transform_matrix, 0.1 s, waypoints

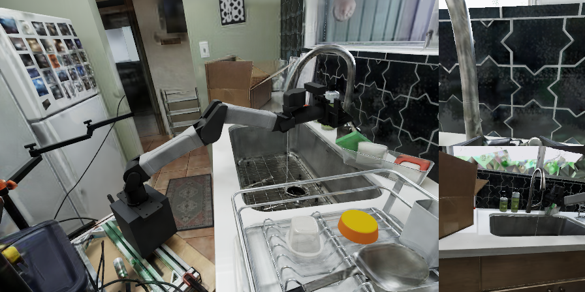R 641 -419 386, 78 -62 8, -62 -78 -1, 74. Camera -195 -624 687, 62 65 -43, 67 -73 -13
matrix: -0.065 -0.625 0.778 0.641 0.044 -0.781 -0.623 -0.419 0.997 -0.006 0.078 0.386; gripper: 0.074

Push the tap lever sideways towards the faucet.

matrix: -0.054 -0.615 0.787 0.649 0.044 -0.789 -0.613 -0.406 0.998 0.001 0.069 0.383
